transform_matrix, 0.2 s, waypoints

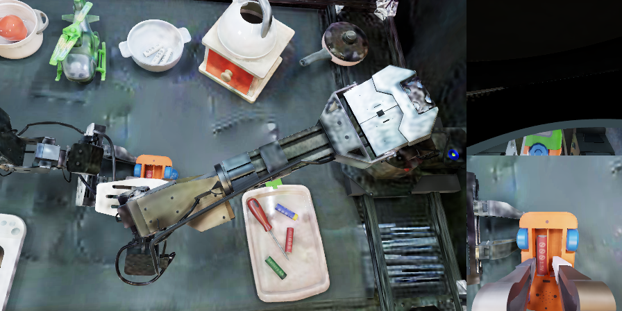R -86 34 82, 38 4 -93, -8 -99 -7, 19. L -35 59 14, -4 -91 -41, 98 -11 16, 22. Camera -253 3 713, 33 -18 -92, -7 -98 17
right matrix: 0.923 -0.080 0.376 -0.086 -0.103 -0.994 0.039 0.034 0.370 -0.075 -0.926 0.082; gripper: 0.019
left matrix: 0.188 0.981 -0.038 -0.035 0.400 -0.111 -0.910 0.059 -0.897 0.156 -0.414 0.014; gripper: 0.022

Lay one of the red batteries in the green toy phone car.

right matrix: 0.924 -0.079 0.374 -0.088 -0.110 -0.992 0.061 0.037 0.366 -0.098 -0.926 0.088
left matrix: 0.186 0.982 -0.038 -0.035 0.400 -0.111 -0.910 0.059 -0.898 0.154 -0.413 0.014; gripper: 0.000
